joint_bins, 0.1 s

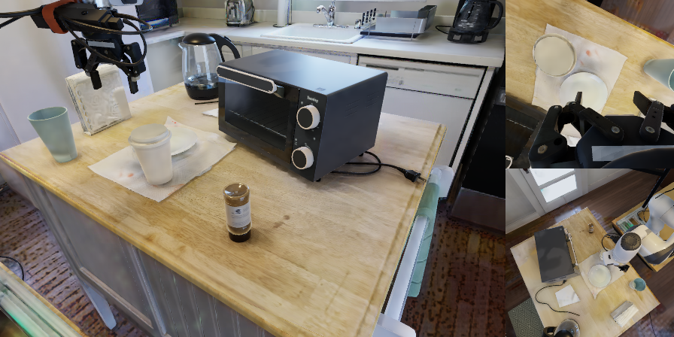R joints 1 -14 6 -149 7 135 -15, 421 63 188, 0 7 -100, -30 95 7, 88. Camera 14 -558 405, 70 46 -54, 53 -85 -4

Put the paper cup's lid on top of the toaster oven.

122 132 124 130 124 130 132 255
